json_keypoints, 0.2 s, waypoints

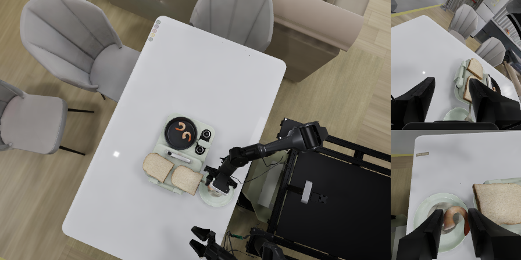R 340 116 147, 11 70 -71, 99 -12 3, 37. L 345 319 234, 88 -5 -47, 23 -83 50, 56. Camera 465 22 1137, 5 -11 -99, -92 -39 0
{"right": {"points": [326.8, 32.1, 232.3, 311.3, 119.3, 146.4, 368.3, 112.2, 148.1]}, "left": {"points": [239.3, 324.3, 290.8, 353.6, 287.3, 253.4, 336.4, 350.4, 215.1]}}

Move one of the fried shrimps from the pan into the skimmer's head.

{"right": {"points": [304.2, 50.9, 211.3, 279.5, 135.8, 125.6, 334.7, 133.7, 125.3]}, "left": {"points": [239.3, 324.2, 290.6, 353.6, 287.1, 253.2, 336.4, 350.3, 214.9]}}
